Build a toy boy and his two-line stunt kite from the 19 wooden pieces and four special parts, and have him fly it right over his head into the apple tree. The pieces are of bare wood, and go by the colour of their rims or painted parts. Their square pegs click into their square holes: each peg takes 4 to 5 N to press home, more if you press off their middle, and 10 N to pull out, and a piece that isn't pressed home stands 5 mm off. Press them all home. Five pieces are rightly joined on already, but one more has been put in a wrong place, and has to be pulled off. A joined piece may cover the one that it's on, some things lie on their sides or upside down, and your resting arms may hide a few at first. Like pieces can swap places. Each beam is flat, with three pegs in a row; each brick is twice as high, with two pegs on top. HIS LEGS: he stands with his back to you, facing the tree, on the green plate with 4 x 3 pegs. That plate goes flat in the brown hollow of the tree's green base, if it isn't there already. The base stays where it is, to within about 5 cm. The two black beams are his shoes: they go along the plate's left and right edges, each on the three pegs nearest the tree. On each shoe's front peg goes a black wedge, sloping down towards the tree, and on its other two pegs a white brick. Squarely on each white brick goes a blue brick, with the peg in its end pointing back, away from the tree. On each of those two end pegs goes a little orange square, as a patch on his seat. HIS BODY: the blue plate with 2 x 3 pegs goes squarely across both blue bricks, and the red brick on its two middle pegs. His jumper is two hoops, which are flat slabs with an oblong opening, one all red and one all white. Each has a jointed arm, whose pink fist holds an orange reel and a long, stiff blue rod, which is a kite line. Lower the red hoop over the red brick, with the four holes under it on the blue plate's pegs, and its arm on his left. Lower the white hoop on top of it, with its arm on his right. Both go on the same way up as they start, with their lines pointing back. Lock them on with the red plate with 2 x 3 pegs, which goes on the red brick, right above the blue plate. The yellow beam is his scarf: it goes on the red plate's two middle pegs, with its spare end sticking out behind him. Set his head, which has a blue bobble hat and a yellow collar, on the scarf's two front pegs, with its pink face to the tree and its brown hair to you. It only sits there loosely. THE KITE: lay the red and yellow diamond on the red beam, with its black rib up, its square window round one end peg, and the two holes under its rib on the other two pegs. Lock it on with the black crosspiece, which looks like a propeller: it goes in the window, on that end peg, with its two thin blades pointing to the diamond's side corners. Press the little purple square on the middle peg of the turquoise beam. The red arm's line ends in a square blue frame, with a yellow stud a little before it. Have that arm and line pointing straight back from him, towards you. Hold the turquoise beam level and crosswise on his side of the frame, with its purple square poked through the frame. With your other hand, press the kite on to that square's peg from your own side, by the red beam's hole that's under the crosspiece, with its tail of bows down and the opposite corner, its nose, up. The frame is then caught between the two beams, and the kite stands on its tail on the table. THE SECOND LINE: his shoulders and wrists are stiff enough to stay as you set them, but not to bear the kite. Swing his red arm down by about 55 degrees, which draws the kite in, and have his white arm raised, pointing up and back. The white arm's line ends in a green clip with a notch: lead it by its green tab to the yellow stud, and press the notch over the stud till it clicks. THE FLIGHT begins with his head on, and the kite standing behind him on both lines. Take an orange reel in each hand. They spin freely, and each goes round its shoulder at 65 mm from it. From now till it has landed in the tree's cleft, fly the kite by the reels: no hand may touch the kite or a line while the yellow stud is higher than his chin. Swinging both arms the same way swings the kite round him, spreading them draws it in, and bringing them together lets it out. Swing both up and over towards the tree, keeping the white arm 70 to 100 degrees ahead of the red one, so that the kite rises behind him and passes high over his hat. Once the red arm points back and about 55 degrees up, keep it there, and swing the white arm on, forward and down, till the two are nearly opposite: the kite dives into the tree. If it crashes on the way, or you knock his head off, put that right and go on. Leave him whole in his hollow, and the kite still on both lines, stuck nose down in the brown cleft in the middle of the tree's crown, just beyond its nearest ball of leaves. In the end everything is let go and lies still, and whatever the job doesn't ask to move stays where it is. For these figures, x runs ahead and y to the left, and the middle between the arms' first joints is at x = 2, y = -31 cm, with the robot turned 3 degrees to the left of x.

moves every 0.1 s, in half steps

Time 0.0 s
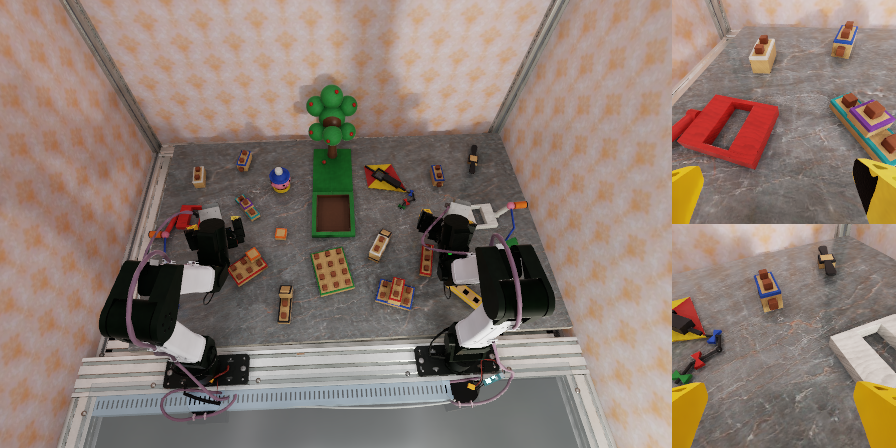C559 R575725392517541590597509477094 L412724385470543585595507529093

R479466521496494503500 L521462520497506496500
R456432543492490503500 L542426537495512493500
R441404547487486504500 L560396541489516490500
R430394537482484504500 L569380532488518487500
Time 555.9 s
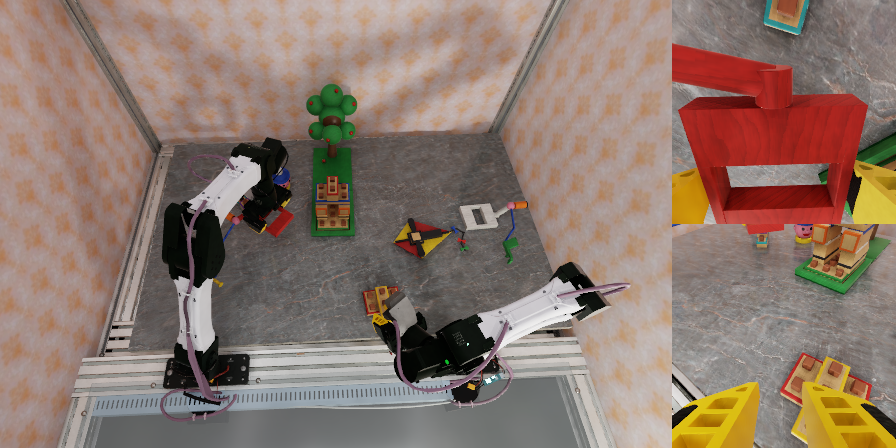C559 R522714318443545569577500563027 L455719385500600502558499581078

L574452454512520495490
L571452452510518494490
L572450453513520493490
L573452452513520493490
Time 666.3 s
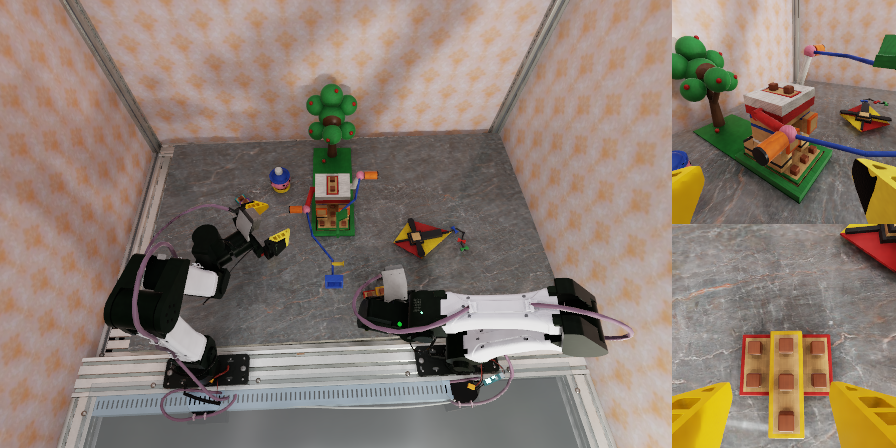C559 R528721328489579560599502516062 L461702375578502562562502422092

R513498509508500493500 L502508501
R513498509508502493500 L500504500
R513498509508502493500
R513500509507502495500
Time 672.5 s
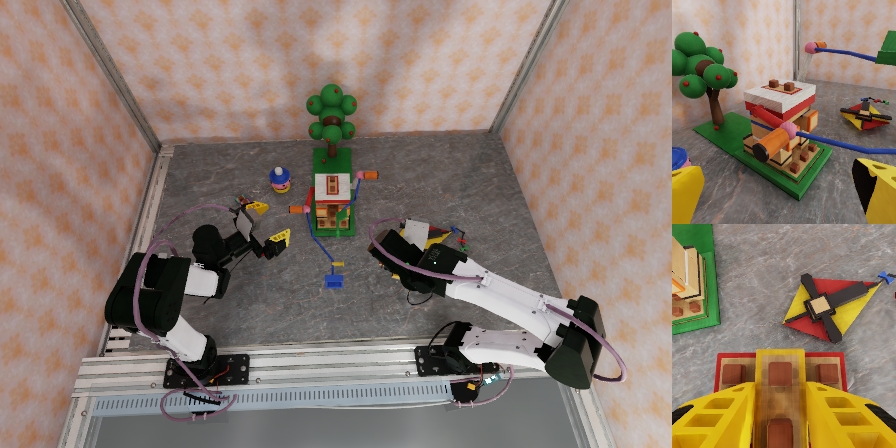C559 R537702352506574567598509482031 L461702375578503563563501422092

R466374523513486518490
R461372525515484519490
R463368524516484517490
R467366522518484518490
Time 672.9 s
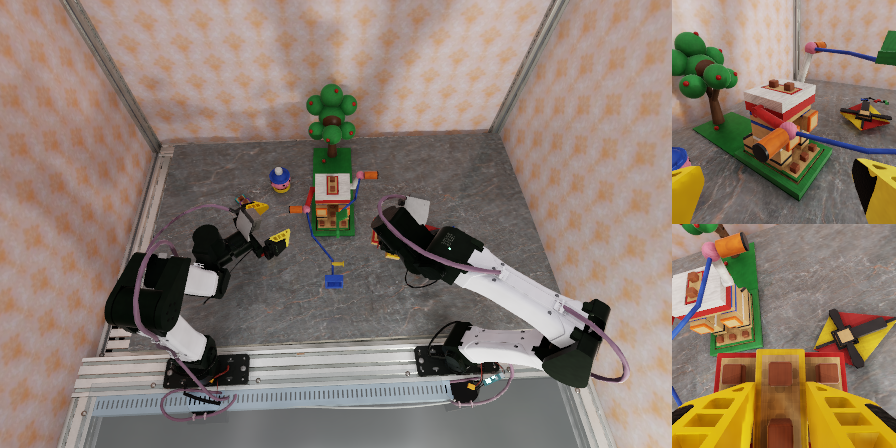C559 R531683356495568573597520488031 L461702375578503563563501422092

R474360516521484520490
R479356512523484521490
R485354508523484521490
R487352504525484521490
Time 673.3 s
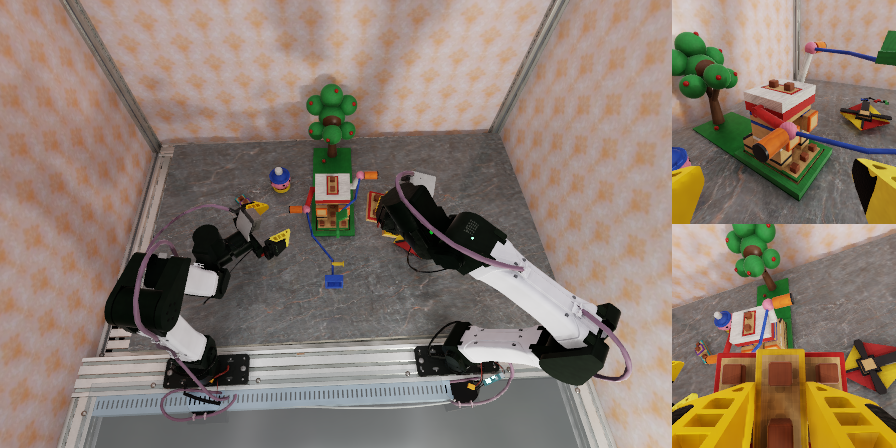C559 R527662359483558580595531497031 L461702375578503563563501422092

R495350497526484520490
R499350493528484521490
R506348487530484520490
R510348485530484520490
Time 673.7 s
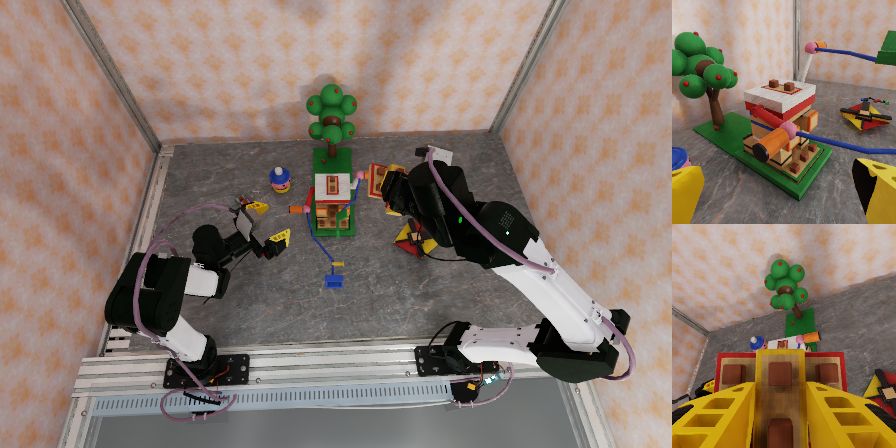C559 R526638359472543586591541508031 L461702375578503563563501422092

R517350479530484520490
R520350474533484519490
R512378484527486513490
R501400494523488507490
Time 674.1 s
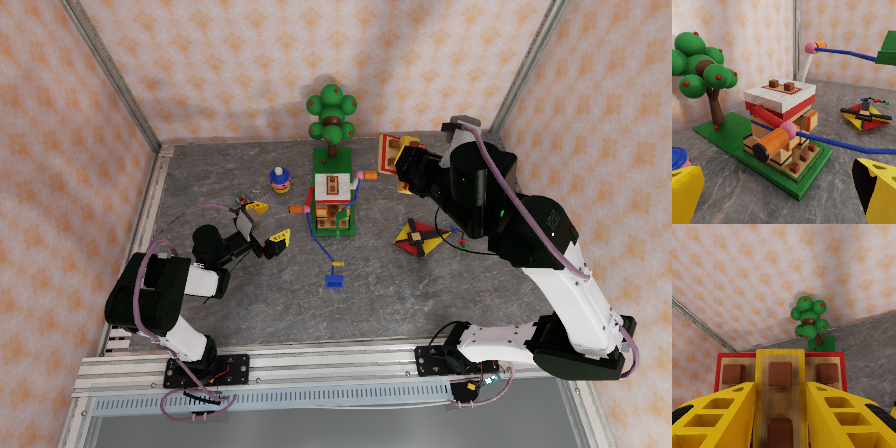C559 R528620357466529589587547518031 L461702375578503563563501422092

R475452519510492498490
R458488535500494491490
R450512542495494488490
R451522545491494487490
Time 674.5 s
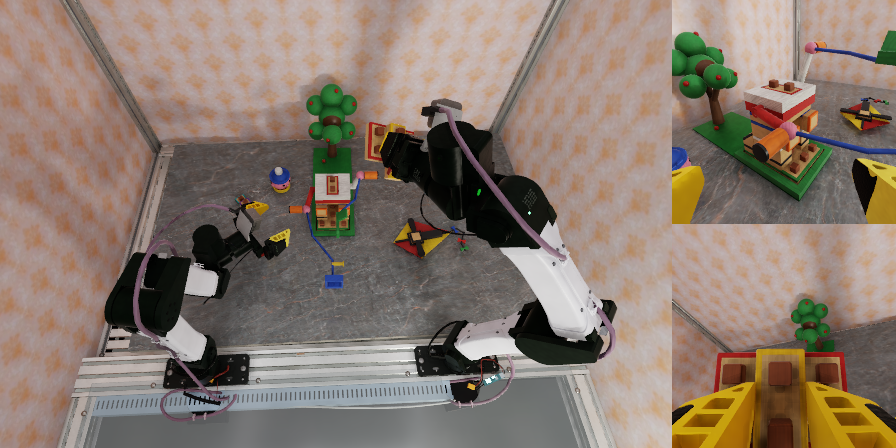C559 R521620364468534589590541517031 L461702375578503563563501422092

R454524544493494487490
R464506536496496494490
R465506539496496496490
R461514543495498493490
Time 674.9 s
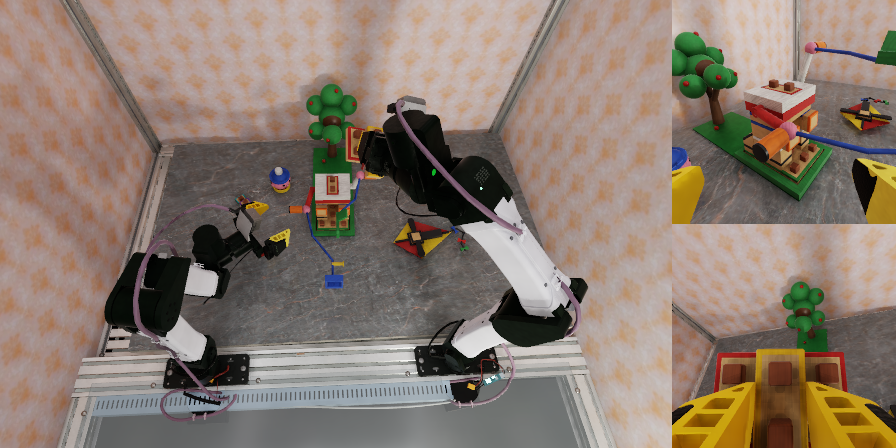C559 R515627371472542586593534514031 L461702375578503563563501422092

R462522546493498492490
R463530544493498492490
R467530544493498492490
R468528542495498493490
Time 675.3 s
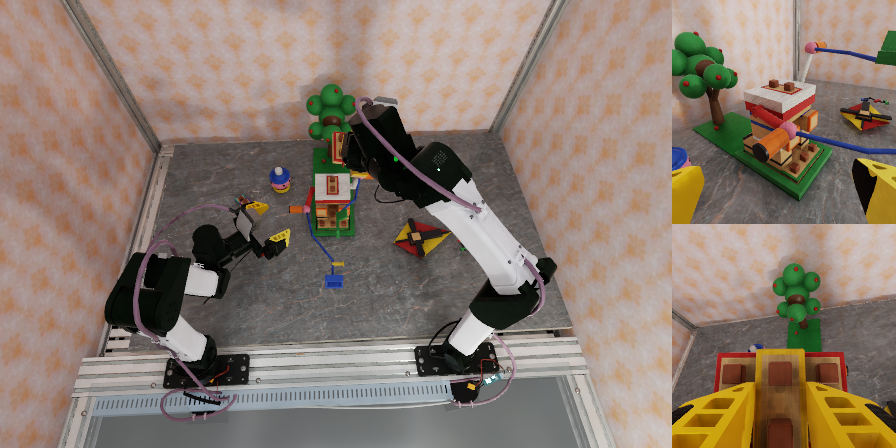C559 R507639380478552582596525509031 L461702375578503563563501422092

R467528544494498495490
R469532545492498494490
R471534546492498494490
R471538544492498494490
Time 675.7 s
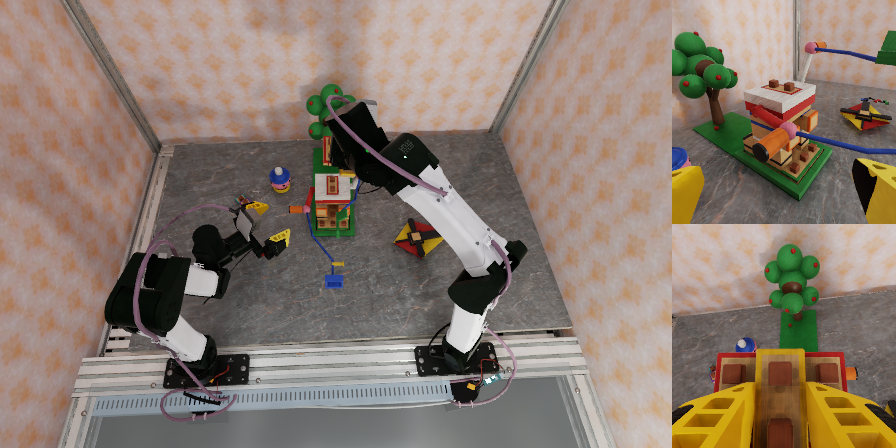C559 R503647387483559579598519506031 L461702375578503563563501422092

R472544542491498491490
R473542540490498493490
R475546541490498493490
R479550541490498493490
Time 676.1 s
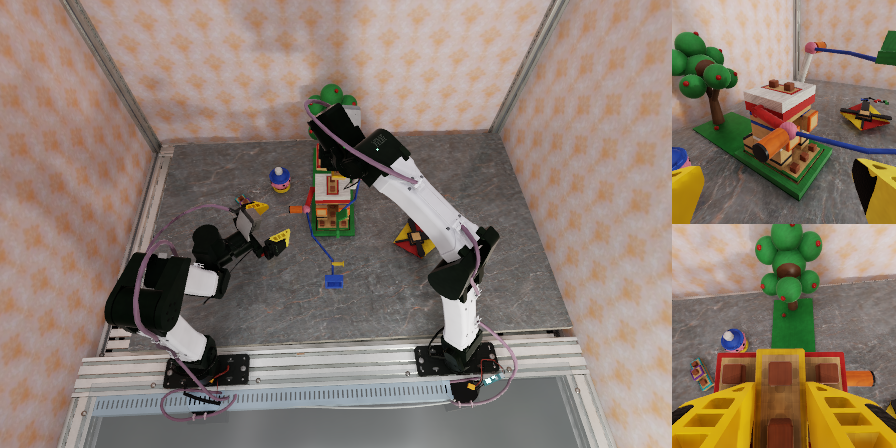C559 R498661394490566574599511504031 L461702375578503563563501422092

R483550538490500493490
R483552538490500493490
R483554538490500493490
R485556535488500492490
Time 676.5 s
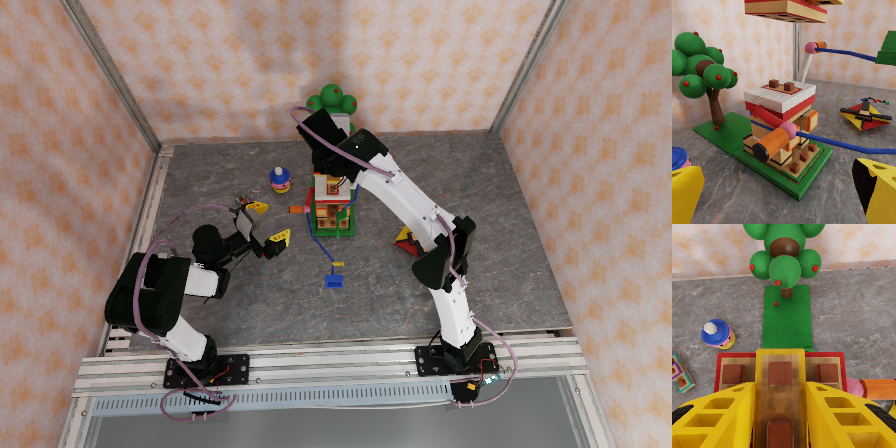C559 R495673400496572569600503502031 L461702375578503563563501422092

R489552530490498493490
R493544523491498496490
R498536517495498497490
R498522513
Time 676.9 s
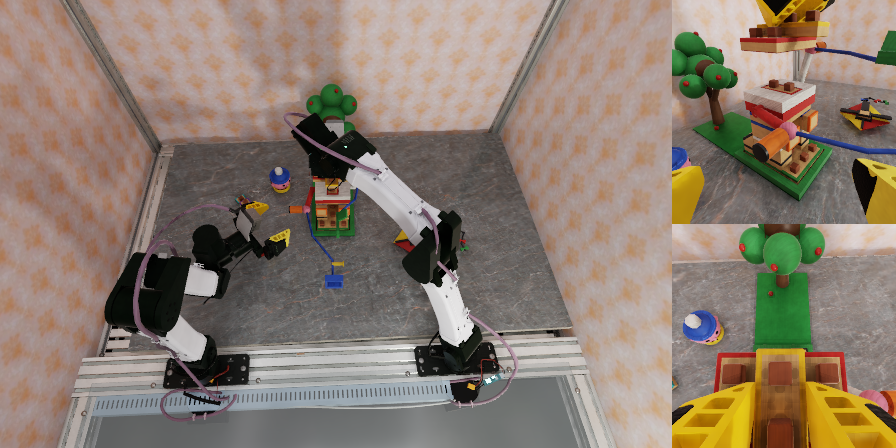C559 R494682403501576565600498501031 L461702375578503563563501422092

R499522511
R497516510
R496512512504498506490
R494496513506498510490
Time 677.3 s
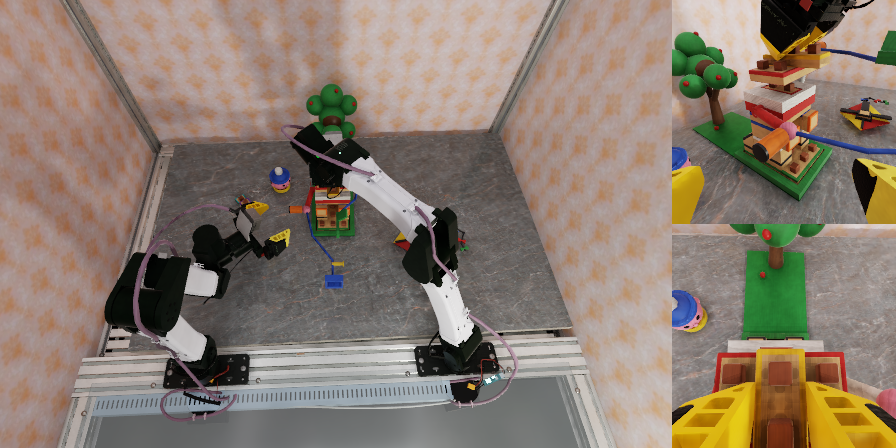C559 R495691402505579561600493501031 L461702375578503563563501422092

R492476516510498512490
R493474514512498513490
R494478513510498512490
R496480512508498511490
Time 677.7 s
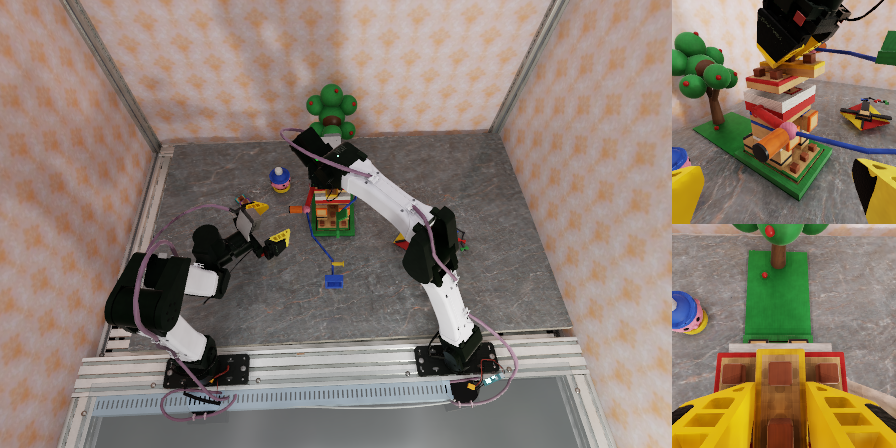C559 R494693403504578562600495501031 L461702375578503563563501422092

R498472508506498510490
R502472505504498509490
R503472504504498509490
R503472504504498509490
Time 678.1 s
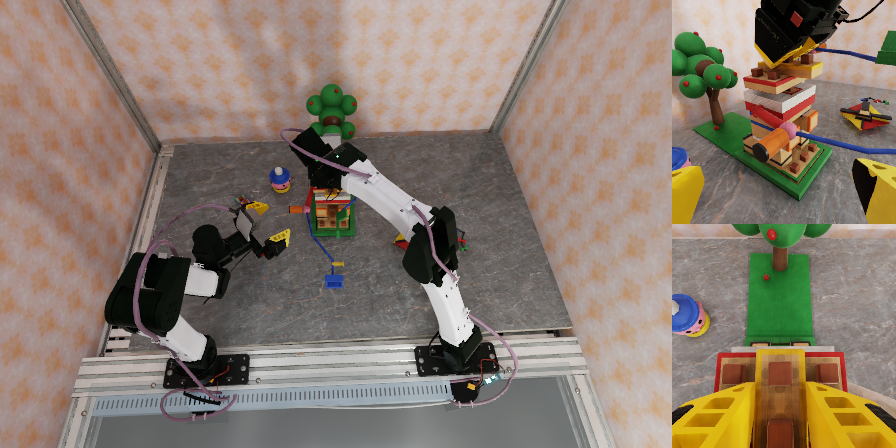C559 R493693404503578563600495501031 L461702375578503563563501422092

R503472504504498509490
R504472502504496509490
R504470502504496509490
R502472501504498506490
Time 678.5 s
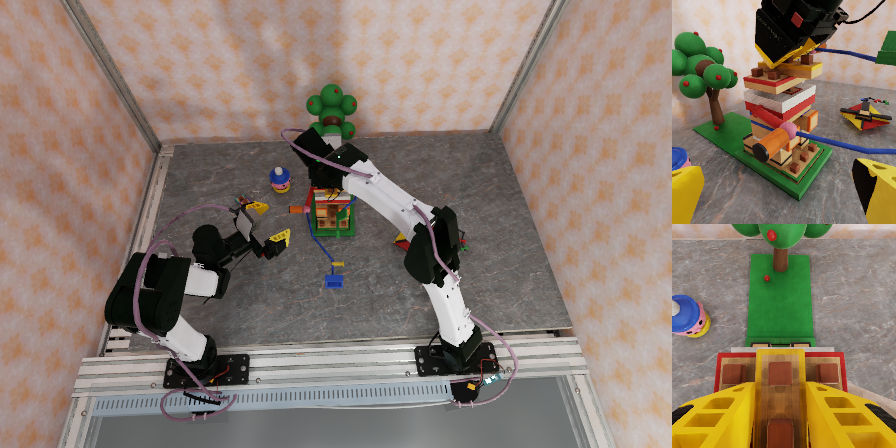C559 R494693404503577563600496501031 L461702375578503563563501422092

R501472503504498506490
R502472501504498506490
R502472501504498506490
R502472501504498506490
R502472501504498506490
R502472501504498506490
R502472501504498506490
R500472500504498504490
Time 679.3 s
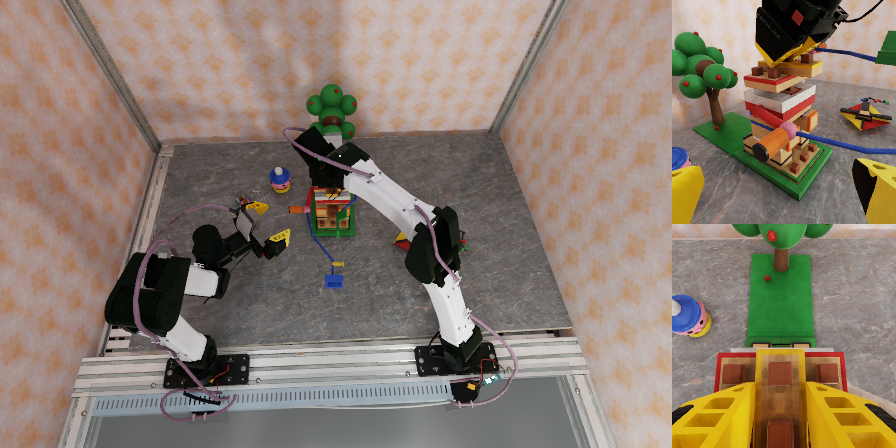C559 R494692404502578563600497501031 L461702375578503563563501422092

R500474500504500504490
R497480501
R497480501
R497482501
R497480501
R497480501
R497482501
R497480501
R497482501
R497480501
R497482501
R497480501
R497480501
R497480501
R500486500
R503496499
R503502499
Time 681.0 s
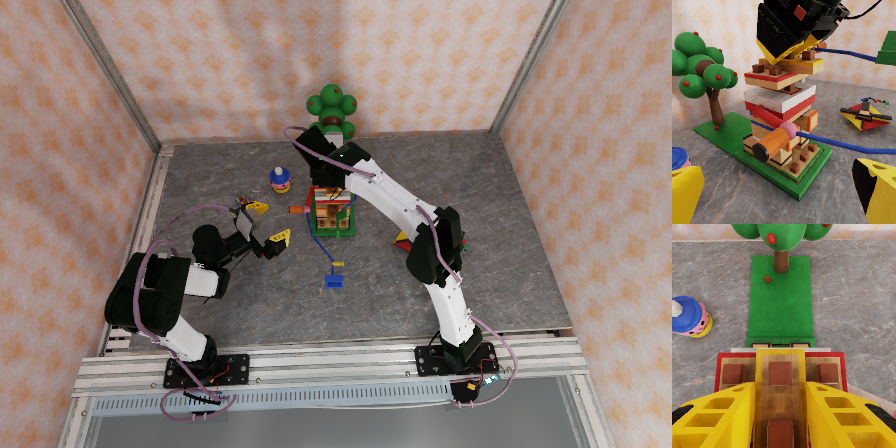C559 R495692404501578563600497502031 L461702375578503563563501422092

hold
R497498505504500504490
R495496506504500504490
R497494505504500504490
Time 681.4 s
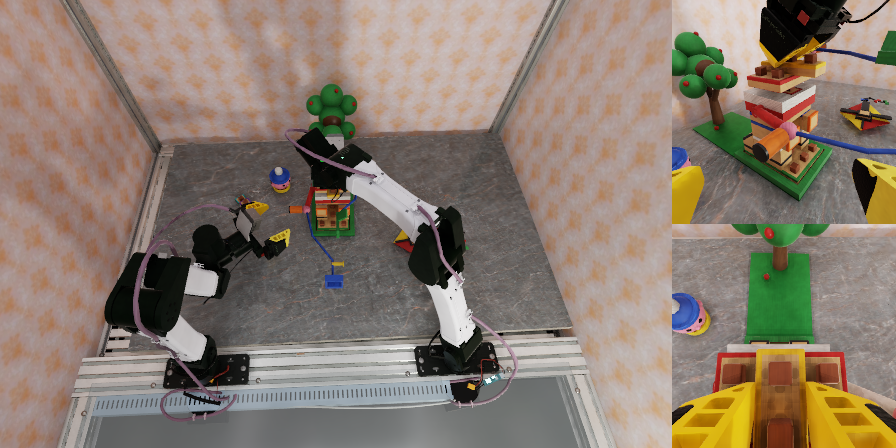C559 R495693403501578563600497502031 L461702375578503563563501422092

R497494505504500504490
R498494504
R498494504
R498494504
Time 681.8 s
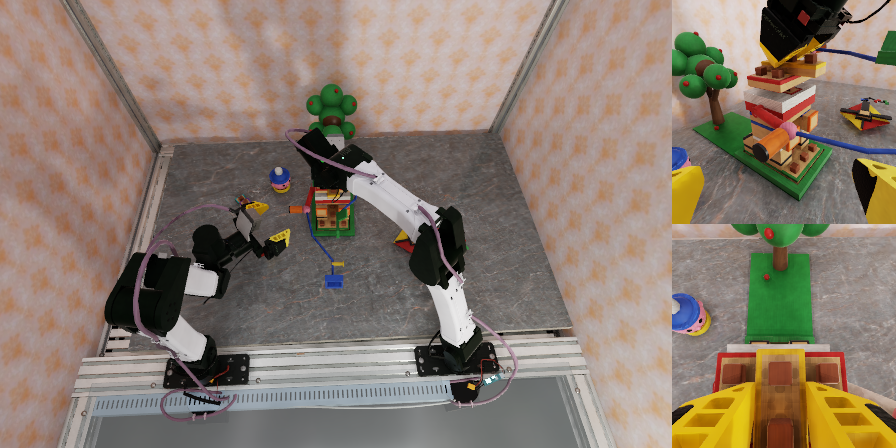C559 R495693403501578563600498502031 L461702375578503563563501422092

R497494505
R497494505
R497494505
R497494505
R497494505
R497494505
R496494504
R498494504
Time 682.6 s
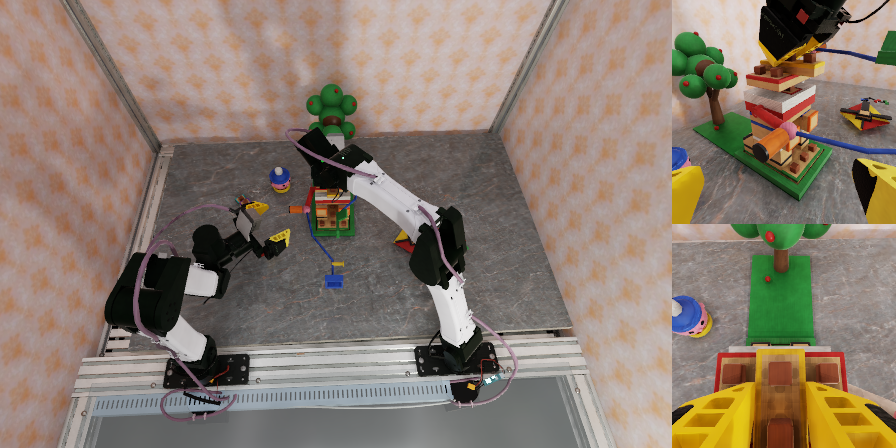C559 R495692404500577564600498502031 L461702375578503563563501422092

R499496502
hold
hold
hold
R499500502
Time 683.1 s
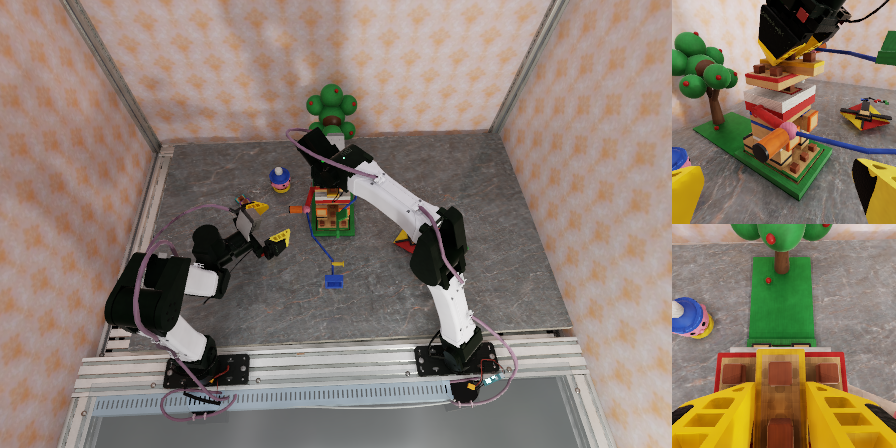C559 R495692404500577564600499502031 L461702375578503563563501422092

R498500504498500504490
hold
hold
hold
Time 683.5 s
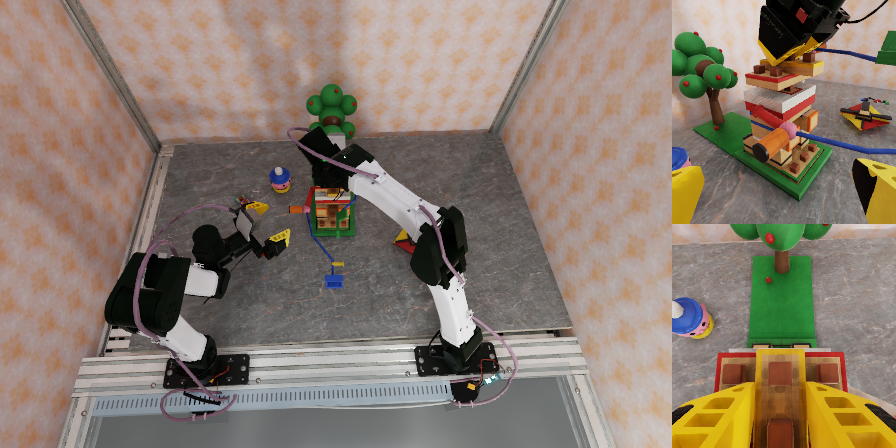C559 R495693404499577564600500502031 L461702375578503563563501422092

hold
hold
hold
hold
hold
